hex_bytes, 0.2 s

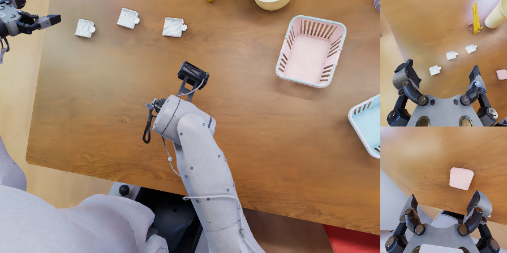R -244 773 83, -36 91 20, 80 41 -44, 121. L -532 616 343, 49 59 64, 81 -3 -59, 121. Camera 854, -26 97 6, 97 26 0

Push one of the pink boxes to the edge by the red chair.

81671092678B7E981056C800800800800800800000
